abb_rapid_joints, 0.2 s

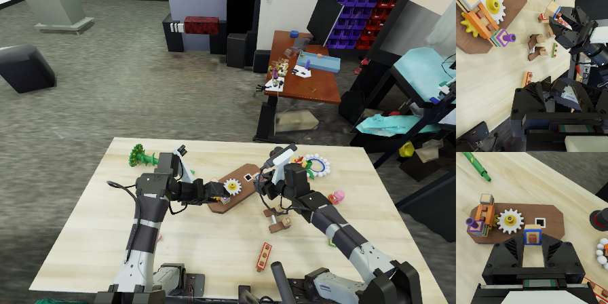R joints 23 74 55 -17 -11 -13, 367 -56 174, 65 48 -58, 63 -77 6, 31. L joints 1 70 76 -77 51 -10, 234 105 263, 21 -78 -59, -7 -62 78, 57. Camera -58 76 865, 63 1 -78, 4 -100 2
T_ROB_R: MoveAbsJ [22.6,74.5,54.6,-16.7,-11.3,-12.9], vmax, fine, tool0;
T_ROB_R: g_MoveTo 30.7;
T_ROB_L: MoveAbsJ [0.8,70.4,76.1,-77.1,51.2,-9.6], vmax, fine, tool0;
T_ROB_L: g_MoveTo 56.7;

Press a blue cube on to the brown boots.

T_ROB_R: MoveAbsJ [19.3,81.5,63.5,-39.4,-11.9,-39.0], vmax, fine, tool0;
T_ROB_R: g_MoveTo 0.0;
T_ROB_L: MoveAbsJ [7.8,64.7,55.4,-65.6,65.5,12.9], vmax, fine, tool0;
T_ROB_L: g_MoveTo 57.8;
